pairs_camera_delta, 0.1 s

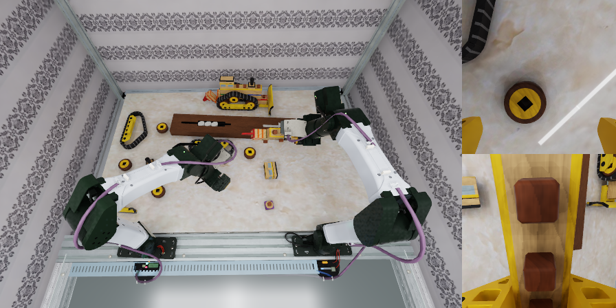R 238 -72 780, -23 5 97, 0 -100 5, 31. L -58 77 825, 29 25 92, 72 58 -38, 85. Camera 848, -1 -49 -87

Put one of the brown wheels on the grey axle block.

R: position x=-2 y=-9 z=+0 rotation rx=+1.4 ry=-0.9 rz=+2.3 grip=-31 | L: position x=-20 y=+13 z=+9 rotation rx=-3.4 ry=-6.5 rz=-0.3 grip=+1
